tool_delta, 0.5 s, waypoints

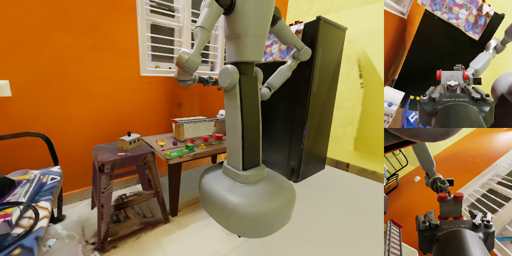R 264 17 1390, -98 -22 0, 18 -80 58, 78. L 202 3 1384, 92 14 36, 38 -48 -79, 30. Camera 450, 0 25 97, 100 -1 0

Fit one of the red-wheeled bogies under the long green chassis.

R501500536501500500499 L500500500500500500470
